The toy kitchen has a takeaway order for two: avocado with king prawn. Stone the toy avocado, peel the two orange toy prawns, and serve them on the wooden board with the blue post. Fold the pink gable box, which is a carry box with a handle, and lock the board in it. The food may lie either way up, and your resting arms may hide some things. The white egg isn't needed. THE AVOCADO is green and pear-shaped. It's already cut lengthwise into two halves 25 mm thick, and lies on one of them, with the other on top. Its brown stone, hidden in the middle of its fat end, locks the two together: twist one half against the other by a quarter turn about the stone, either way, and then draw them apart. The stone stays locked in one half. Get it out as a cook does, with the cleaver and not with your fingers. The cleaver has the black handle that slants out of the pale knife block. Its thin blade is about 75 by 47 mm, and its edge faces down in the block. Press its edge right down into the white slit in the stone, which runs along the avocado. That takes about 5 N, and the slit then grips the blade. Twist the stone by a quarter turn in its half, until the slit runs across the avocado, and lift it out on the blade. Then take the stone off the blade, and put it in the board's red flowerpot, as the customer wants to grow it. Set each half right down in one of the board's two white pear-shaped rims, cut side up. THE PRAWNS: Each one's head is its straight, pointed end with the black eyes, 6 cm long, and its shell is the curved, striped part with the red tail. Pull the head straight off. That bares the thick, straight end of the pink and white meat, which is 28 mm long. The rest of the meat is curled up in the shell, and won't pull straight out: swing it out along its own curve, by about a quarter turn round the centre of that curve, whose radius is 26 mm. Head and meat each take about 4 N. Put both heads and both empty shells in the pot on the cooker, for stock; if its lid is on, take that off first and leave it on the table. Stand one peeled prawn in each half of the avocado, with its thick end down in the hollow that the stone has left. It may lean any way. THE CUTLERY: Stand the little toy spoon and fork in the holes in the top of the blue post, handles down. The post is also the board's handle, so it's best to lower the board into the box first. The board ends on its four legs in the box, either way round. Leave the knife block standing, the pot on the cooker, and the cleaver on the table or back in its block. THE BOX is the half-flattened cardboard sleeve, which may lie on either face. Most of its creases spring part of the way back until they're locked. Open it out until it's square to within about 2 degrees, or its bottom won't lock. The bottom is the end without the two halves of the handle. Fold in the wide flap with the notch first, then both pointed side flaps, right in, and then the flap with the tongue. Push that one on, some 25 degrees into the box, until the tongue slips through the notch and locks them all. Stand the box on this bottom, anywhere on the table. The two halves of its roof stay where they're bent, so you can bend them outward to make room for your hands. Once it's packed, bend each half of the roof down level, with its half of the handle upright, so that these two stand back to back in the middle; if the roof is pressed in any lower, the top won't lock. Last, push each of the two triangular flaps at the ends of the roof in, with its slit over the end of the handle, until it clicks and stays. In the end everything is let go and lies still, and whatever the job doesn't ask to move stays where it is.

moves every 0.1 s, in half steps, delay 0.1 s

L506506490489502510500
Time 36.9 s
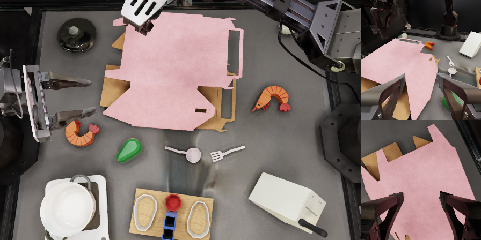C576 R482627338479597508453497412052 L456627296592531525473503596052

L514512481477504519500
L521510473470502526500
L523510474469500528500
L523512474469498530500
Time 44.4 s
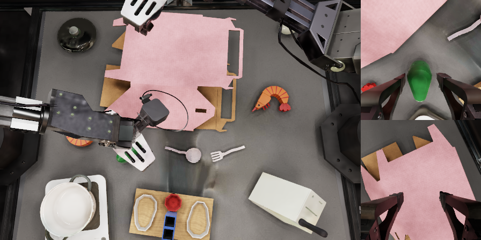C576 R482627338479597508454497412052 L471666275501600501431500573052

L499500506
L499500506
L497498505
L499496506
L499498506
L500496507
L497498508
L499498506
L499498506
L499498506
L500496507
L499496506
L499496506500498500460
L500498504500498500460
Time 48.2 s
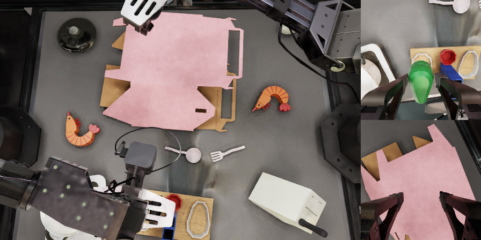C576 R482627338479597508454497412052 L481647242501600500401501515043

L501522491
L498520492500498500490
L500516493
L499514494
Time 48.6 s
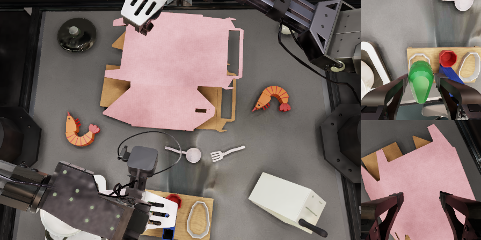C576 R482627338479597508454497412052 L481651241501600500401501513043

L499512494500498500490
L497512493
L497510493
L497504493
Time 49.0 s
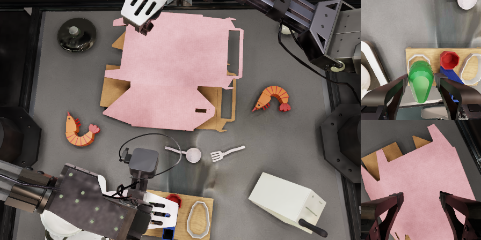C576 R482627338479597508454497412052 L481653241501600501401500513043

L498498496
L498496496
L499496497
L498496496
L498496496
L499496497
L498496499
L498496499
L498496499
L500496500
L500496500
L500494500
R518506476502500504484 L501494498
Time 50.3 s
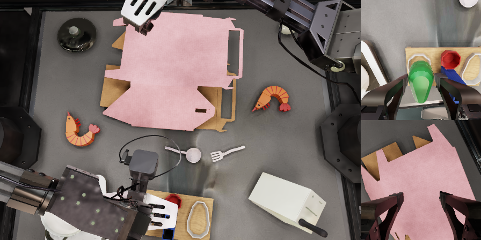C576 R482627338479597508454497412052 L481654240500600501401500513043

R534512453503498507484 L498496499
R543502435505498510490 L500494500
R529494445504498509500 L498496499
R528500440504498509500 L498496499
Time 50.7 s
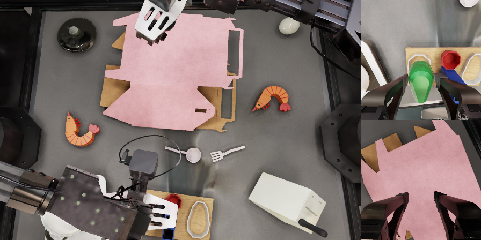C576 R489631330476597510454497411037 L481654240500600501401500513043

R537508436505498508500 L501494498
R541508429507498511500 L500494500
R528502444504498509500 L501494498
R524506442504498509500 L500496500
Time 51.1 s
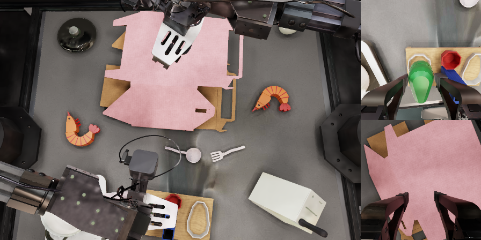C576 R494633321471595512455497411037 L481654241500600501401500513043

R529514438505498508500 L501494498
R535518425506498509500 L498496499
R521512443505496508500 L501494498
R521512443505496508500 L501494498
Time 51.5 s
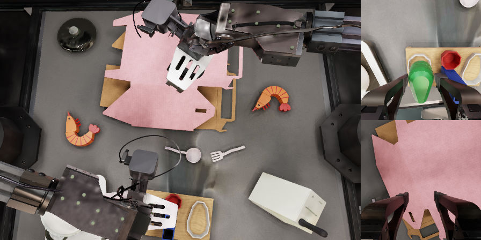C576 R500636310467593514455498410037 L481654241500600501401500513043

R525518438505498508500 L501494498
R529522424506498509500 L498496499
R518516441506496506500 L501494498
R519514443506496506500 L501494498
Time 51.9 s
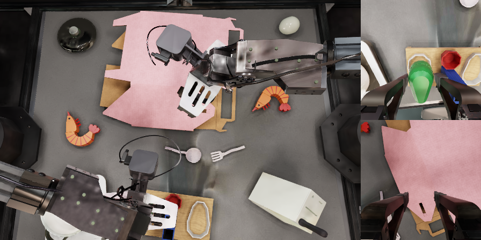C576 R503638301462591517456498410037 L481654241500600501401500513043

R522518438505498508500 L503494499
R526522424505496510500 L503494499
R516518440505494508500 L501494498
R515518441506494506500 L501494498
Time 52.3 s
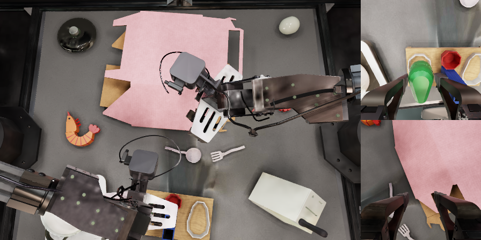C576 R507641290457588519457498410037 L481654241500600501401500513043

R517524438507498507500 L501494498
R522526422507496507500 L501496498
R515520441507494504500 L501494498
R513520445507494504500 L498496499
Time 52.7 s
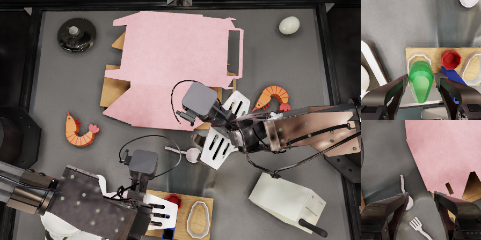C576 R509643279453586521458499409037 L481654241500600501401500513043

R515528441508498505500 L501496498
R517536423508496505500 L501494498
R514532440508494503500 L501494498
R511534444510494504500 L501494498
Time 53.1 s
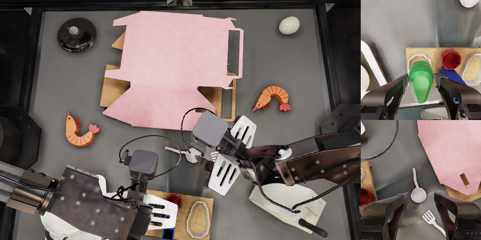C576 R511646268448582523457499410037 L481654240500600501401500513043

R511534436510496506500 L501494498
R515538420510494506500 L498496499
R513530445511494502500 L501494498
R506528449511496502500 L503494499
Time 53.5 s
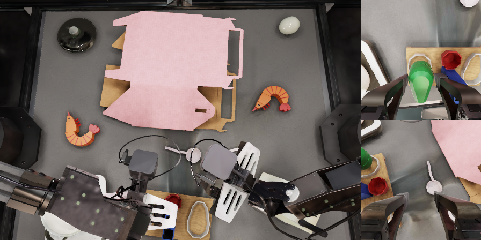C576 R512648257443579524459499409037 L481654240500600501401500513043

R500528443510498506500 L503494499
R496526422511496509500 L501496498
R494518437507494507500 L502496501
R489518442507496507500 L502496501
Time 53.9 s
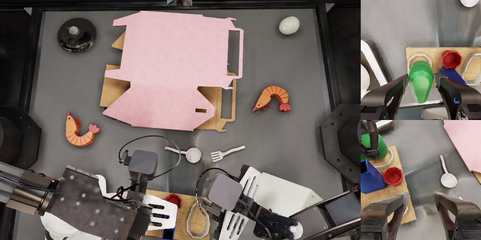C576 R512652246439575526460500408037 L481654240500600501401500513043

R484522438508498510500 L503496499
R486528428510498511500 L502496501
R489544427509496508500 L498508499
R487560440509496508500 L497520498
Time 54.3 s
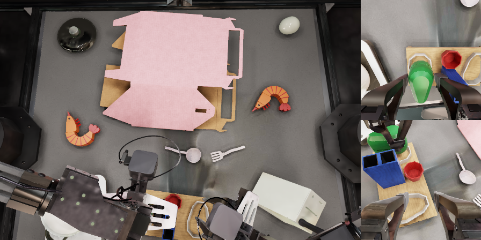C576 R510657235435571528460500408037 L481654240500600501401500513043

R491546466507498504500 L497518498
R498548487506498501500 L497518501
R502558501 L497522501
R504560500 L496526502
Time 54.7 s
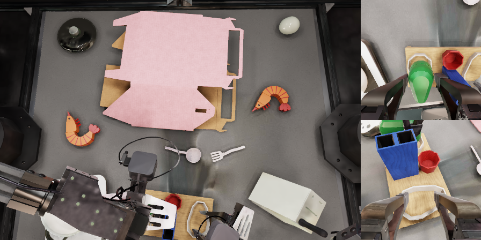C576 R509665232434569529461500408037 L481657240501600500401501513043

R507554504506498499500 L497528501
R506534506 L497520501501524503490
R512532507505500496500 L496512502500550504490
R512528507506500494500 L498508503499566502490
